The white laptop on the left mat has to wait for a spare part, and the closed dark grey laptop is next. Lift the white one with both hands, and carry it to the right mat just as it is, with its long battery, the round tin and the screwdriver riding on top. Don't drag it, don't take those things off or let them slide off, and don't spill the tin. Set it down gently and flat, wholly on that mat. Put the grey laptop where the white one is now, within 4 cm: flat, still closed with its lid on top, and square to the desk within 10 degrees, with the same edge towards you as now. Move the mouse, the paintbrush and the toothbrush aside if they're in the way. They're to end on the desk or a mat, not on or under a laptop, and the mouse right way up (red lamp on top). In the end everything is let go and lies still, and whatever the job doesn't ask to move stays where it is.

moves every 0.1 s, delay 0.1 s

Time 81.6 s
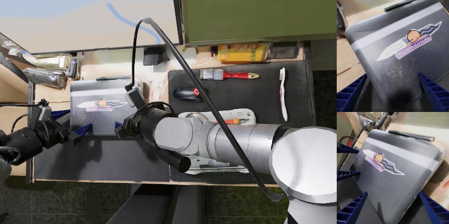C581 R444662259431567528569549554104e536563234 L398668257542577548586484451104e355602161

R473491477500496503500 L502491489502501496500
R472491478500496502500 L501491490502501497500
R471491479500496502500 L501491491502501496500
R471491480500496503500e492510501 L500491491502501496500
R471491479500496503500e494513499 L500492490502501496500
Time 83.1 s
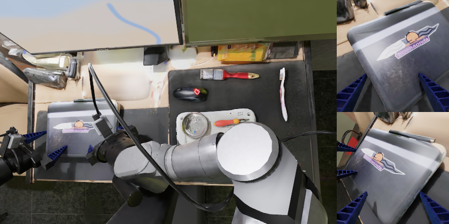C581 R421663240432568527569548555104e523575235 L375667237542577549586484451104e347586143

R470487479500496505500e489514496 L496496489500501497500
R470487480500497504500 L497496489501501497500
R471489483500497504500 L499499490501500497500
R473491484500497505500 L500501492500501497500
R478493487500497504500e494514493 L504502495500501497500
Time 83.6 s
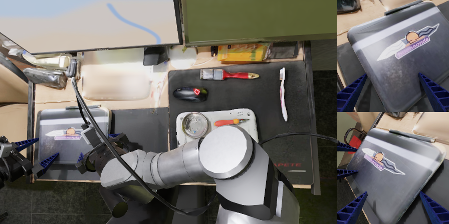C581 R414664234431568526568548555104e518581234 L368668231541577549586485452104e346583140

R480494489500497504500 L508503497500501496500
R484495492500498504500 L510503499500501496500
R487495493500497504500 L511502501500501497500
R489495495500498503500 L512500502501501497500
R490495495500498503500 L511501503501501497500
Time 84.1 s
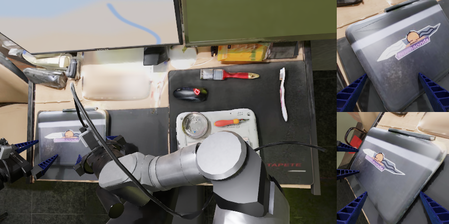C581 R412666232431567526568548555104e517585231 L366671230541577549586484452104e347583140

R491495495500498503500e502507495 L509500503e497499503
R492496496500498502500e503508494 L507499504501500498500e496498503
R495497497 L506499503
R498498497499500501500 L504499501500500499500
R501500497 L501498501499499499500
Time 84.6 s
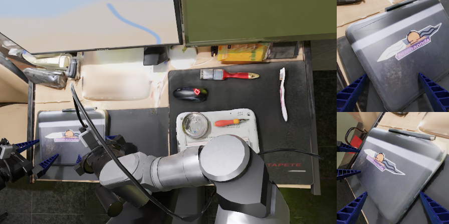C581 R411666232430567526567548556104e518587229 L365672230541577549587484453104e346583140

R503501498 L499499501499499499500
R503501498
R505501500 L497499501499498499500
R507502500499501499500 L496499502499497498500
R507503500 L495499502499497498500
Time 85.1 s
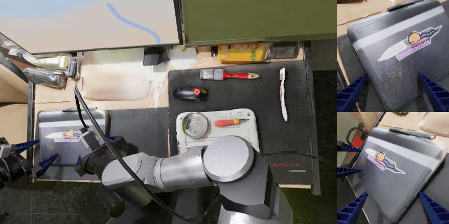C581 R412666232430566526567549556104e519587229 L365671230541577549588481456104e346583141

R507503500e508504495 L495499501498498499500
R508503500e510504494 L495499501498498499500
R505501500 L497499502
R502501500
hold
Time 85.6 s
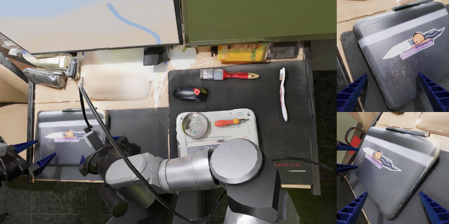C581 R414667232430567526567549555104e521588228 L363671230541577549589479459104e345582142

R502501500
R502501500
R502501500
R502501500
R502501501
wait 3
R506493505 L494490503
R511485510 L488480506
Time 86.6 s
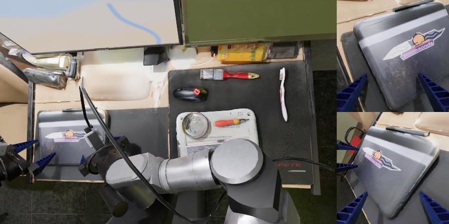C581 R416666232431567525568549555104e523586228 L362670231541577548589478459104e344581142

R515476511 L483471509
R517471509 L481468509
R518471511 L479466510
R519472514 L480467510
R511483508 L488481505
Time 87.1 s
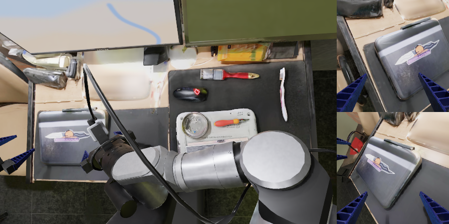C581 R426653238431567526568549554104e531576232 L353653237541577549589478459104e339575144

R502494502 L497495501
R499500498 L501501498
hold
hold
hold
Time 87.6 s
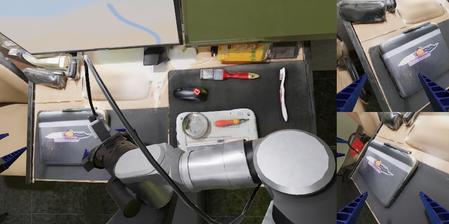C581 R426651239430567526568549555104e533572232 L352651238541577549589479459104e337573145

hold
hold
hold
hold
hold
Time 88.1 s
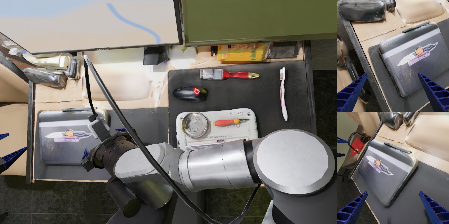C581 R426651239430567526568549555104e533572232 L352652237541577549589479459104e337573145

hold
hold
hold
hold
hold
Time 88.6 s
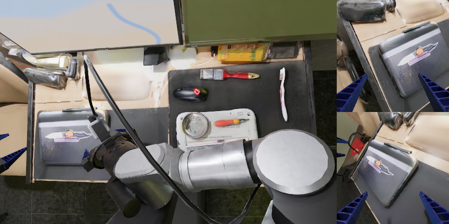C581 R426651239430567526568549555104e533572232 L352652237541577549589479459104e337573145

done
